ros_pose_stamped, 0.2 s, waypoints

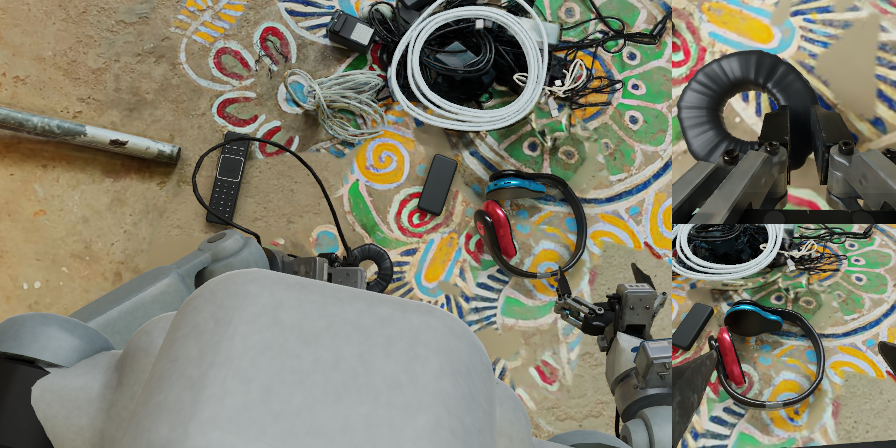R 280 -331 210, 76 21 -62, 25 -97 -2, 101. L 194 -28 82, 11 -60 -79, -98 -18 0, 12. Camera 73 -3 1373, 16 3 -99, 20 -98 0
right_pose: {position: {x: 0.2803, y: -0.3307, z: 0.2105}, orientation: {x: -0.893, y: -0.109, z: -0.433, w: 0.062}}
right_gripper: {position: 0.1014}
left_pose: {position: {x: 0.1939, y: -0.0277, z: 0.0817}, orientation: {x: 0.728, y: -0.604, z: 0.250, w: 0.208}}
left_gripper: {position: 0.0122}

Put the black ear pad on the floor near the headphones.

left_pose: {position: {x: 0.1940, y: -0.0913, z: 0.0707}, orientation: {x: 0.693, y: -0.644, z: 0.242, w: 0.218}}
left_gripper: {position: 0.0081}
